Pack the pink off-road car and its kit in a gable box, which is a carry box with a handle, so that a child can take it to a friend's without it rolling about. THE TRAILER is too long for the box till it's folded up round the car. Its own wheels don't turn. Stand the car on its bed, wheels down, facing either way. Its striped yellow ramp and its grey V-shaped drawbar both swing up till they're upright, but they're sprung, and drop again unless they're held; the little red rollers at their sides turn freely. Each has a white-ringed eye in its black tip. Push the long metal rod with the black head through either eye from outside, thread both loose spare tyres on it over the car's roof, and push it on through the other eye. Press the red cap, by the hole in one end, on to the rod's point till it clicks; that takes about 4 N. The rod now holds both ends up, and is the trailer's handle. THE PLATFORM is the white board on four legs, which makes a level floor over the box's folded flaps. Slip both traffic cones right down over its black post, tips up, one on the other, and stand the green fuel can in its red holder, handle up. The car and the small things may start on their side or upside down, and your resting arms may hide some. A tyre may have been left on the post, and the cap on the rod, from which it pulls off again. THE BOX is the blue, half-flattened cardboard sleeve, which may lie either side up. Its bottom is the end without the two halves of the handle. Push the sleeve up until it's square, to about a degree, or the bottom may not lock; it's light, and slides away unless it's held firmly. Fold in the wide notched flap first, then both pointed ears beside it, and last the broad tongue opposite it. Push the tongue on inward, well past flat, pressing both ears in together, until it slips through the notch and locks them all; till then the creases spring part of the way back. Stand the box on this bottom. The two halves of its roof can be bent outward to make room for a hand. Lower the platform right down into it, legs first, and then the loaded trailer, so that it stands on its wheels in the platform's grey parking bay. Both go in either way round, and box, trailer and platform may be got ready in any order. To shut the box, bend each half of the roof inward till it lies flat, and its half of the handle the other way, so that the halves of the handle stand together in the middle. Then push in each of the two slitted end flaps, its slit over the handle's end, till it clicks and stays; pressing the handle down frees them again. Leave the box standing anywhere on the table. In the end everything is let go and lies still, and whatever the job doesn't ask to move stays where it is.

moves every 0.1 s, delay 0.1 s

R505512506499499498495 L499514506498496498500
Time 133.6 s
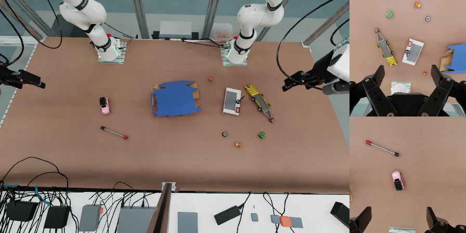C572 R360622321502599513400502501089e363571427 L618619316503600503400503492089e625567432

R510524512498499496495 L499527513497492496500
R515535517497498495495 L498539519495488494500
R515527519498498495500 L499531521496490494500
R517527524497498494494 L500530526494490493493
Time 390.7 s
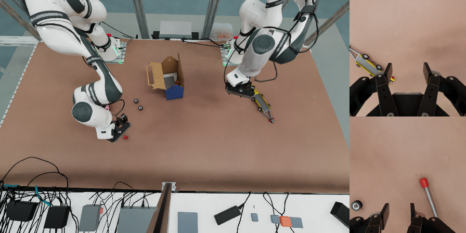C572 R422702300505599510432510427038e380594399 L591680342515599497408515537063e626564444

R495522483500481506505 L543512511492489501500
R497521487501484505500 L534508512493492501500
R497521488501484505500 L535510513494492502500
R496522489501483506500 L537511514494491502500
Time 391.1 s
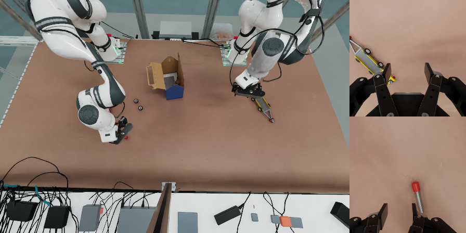C572 R420705295498600507442504419043e382598397 L602684342514599495404515525067e629564446

R495522488501481507500 L542513514493489502500
R497520491502485505500 L534510513494492502500
R497527491503487504500 L534511514494491502508
R496534491503489504500 L534511514493491502508
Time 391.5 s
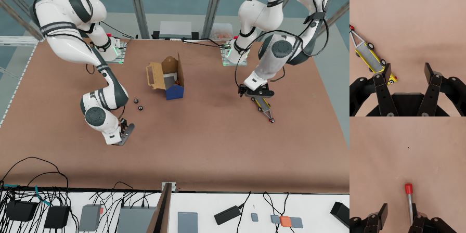C572 R419707292492600504453500412043e384601395 L613689344513599494402514513068e632564448

R495541489503489504500 L539514515493489503507
R497537491503491503500 L530510514494492502500
R499529494503493502500 L531511515494492503500
R501520496502494501500 L531511515494491503500
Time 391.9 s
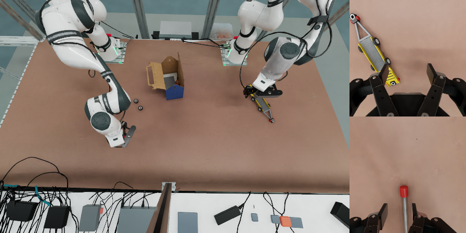C572 R418714290488599504458499409043e385606392 L624694345512599492401512501075e634564449

R501514498502495500500 L535514515493489503500
R501511499502495500500 L528510514494492502500
R500511500502495500500 L528512514495492503508
R500511500502496500500 L529513514495491503508
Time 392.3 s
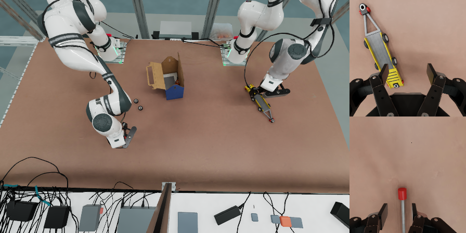C572 R418716289488599504460499408043e385608391 L635699347511599490401510488076e636564449

R500510500 L534516513494489503507
R500506500 L526514512495492502500
L528517512496492502500
L528519511496491502500
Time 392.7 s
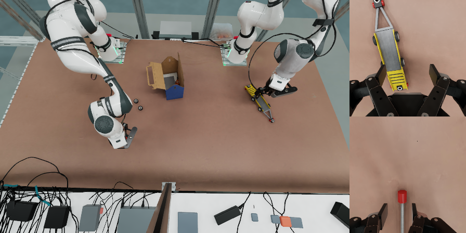C572 R418719288488599505462500407043e386610390 L646702350509599488403506476083e637564450

R500497501 L530520509496490502500
R500497502 L525519509496491502500
R500498502 L516520508497494502506
R499499502 L508521506498496502506
